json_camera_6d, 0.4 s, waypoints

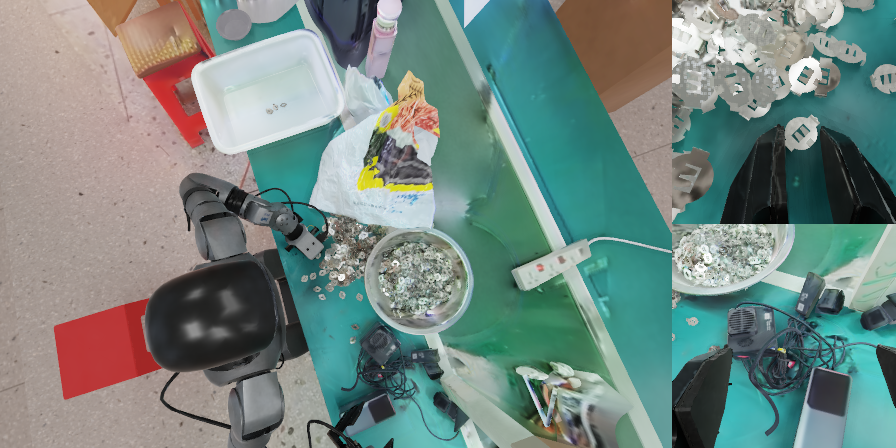R 75 390 603, 62 -41 68, 64 76 -13, 80. L -56 82 863, 47 58 67, -68 72 -14, 18. Camera 875, 0 -18 -98
{"right": {"position": [0.075, 0.390, 0.603], "rotation": [0.457, -0.514, -0.726, 0.642, 0.756, -0.130], "gripper": 0.080}, "left": {"position": [-0.056, 0.082, 0.863], "rotation": [0.556, 0.390, -0.734, -0.682, 0.719, -0.135], "gripper": 0.018}}

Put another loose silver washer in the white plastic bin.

{"right": {"position": [0.075, 0.390, 0.602], "rotation": [0.457, -0.515, -0.726, 0.642, 0.755, -0.131], "gripper": 0.080}, "left": {"position": [-0.078, 0.051, 0.830], "rotation": [0.579, 0.350, -0.737, -0.667, 0.723, -0.181], "gripper": 0.000}}
